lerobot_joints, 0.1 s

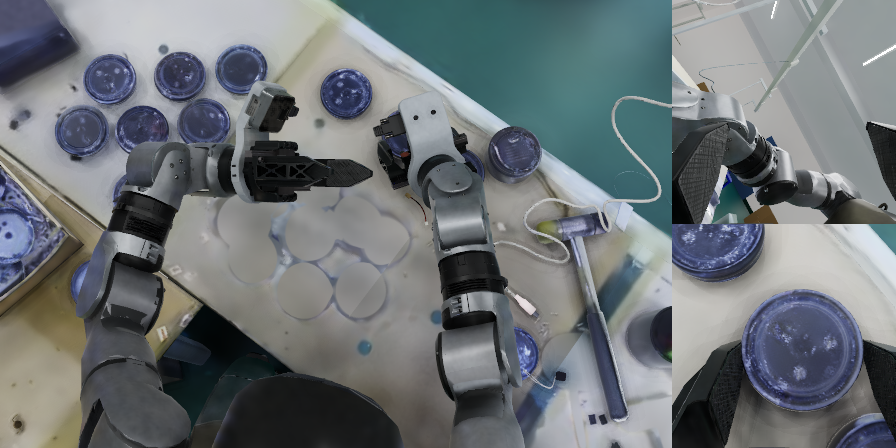R joints -66 -1 17 61 11 34 15, 418 11 12, 56 40 -73, 59 -81 0, 65. L joints -44 35 -9 35 -74 67 -77, 300 61 213, 13 -88 46, -36 39 85, 77. Camera 91 1 973, 20 6 -98, 30 -95 0
{"right_j1.pos": -65.8, "right_j2.pos": -0.6, "right_j3.pos": 17.4, "right_j4.pos": 61.5, "right_j5.pos": 10.8, "right_j6.pos": 34.3, "right_j7.pos": 14.9, "right_grip.pos": 78, "left_j1.pos": -44.2, "left_j2.pos": 34.6, "left_j3.pos": -8.6, "left_j4.pos": 35.2, "left_j5.pos": -73.9, "left_j6.pos": 67.2, "left_j7.pos": -77.1, "left_grip.pos": 94}

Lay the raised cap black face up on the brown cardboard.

{"right_j1.pos": -65.8, "right_j2.pos": -0.6, "right_j3.pos": 17.4, "right_j4.pos": 61.4, "right_j5.pos": 10.8, "right_j6.pos": 34.3, "right_j7.pos": 14.9, "right_grip.pos": 95, "left_j1.pos": -44.2, "left_j2.pos": 34.6, "left_j3.pos": -8.6, "left_j4.pos": 35.2, "left_j5.pos": -73.9, "left_j6.pos": 67.2, "left_j7.pos": -77.1, "left_grip.pos": 95}
